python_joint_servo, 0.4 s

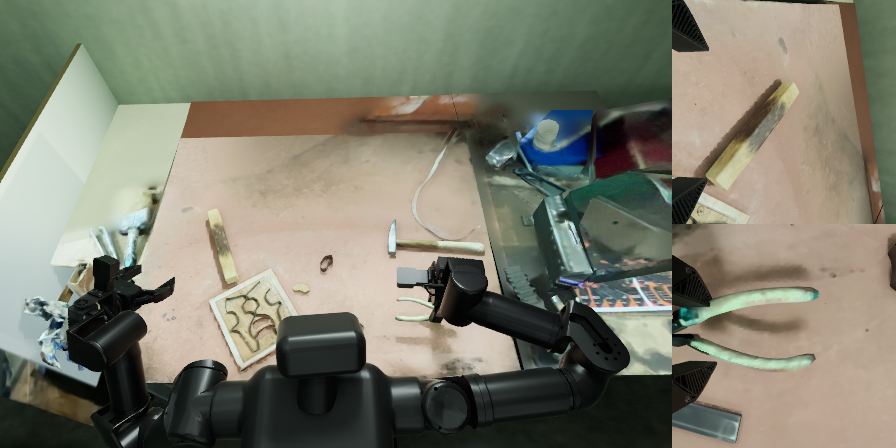R joints 71 -95 -71 -150 -12 71 75, 296 -309 67, 0 0 -100, 99 -13 0, 48. L joints 4 35 47 -141 -18 81 -91, 376 449 176, 76 -29 -59, -37 -93 -1, 103. Camera -124 -49 1155, 55 1 -83, -1 -100 -2
right.servo_j([1.237, -1.666, -1.246, -2.619, -0.206, 1.247, 1.307])
right.gripper.move(0.048)
left.servo_j([0.076, 0.614, 0.820, -2.460, -0.320, 1.411, -1.594])
left.gripper.move(0.103)

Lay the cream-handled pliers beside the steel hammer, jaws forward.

right.servo_j([1.234, -1.708, -1.239, -2.559, -0.196, 1.171, 1.306])
right.gripper.move(0.003)
